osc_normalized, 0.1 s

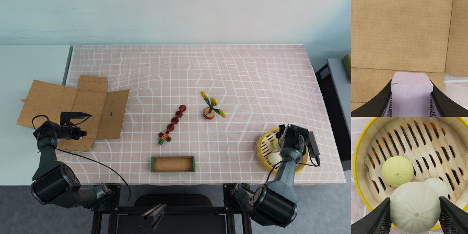R 197 -476 146, 3 -29 -96, -100 -10 0, 47. L 272 441 80, 22 -2 -98, -7 -100 1, 28. Camera 6 -21 1016, 35 0 -94, 0 -100 0

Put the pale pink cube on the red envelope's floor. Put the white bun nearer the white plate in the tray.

[0.053, 0.164, 0.001, -0.002, -0.001, 0.165, 0.19, 0.010, -0.005, -0.082, -0.004, 0.008, -0.004, 0.49]
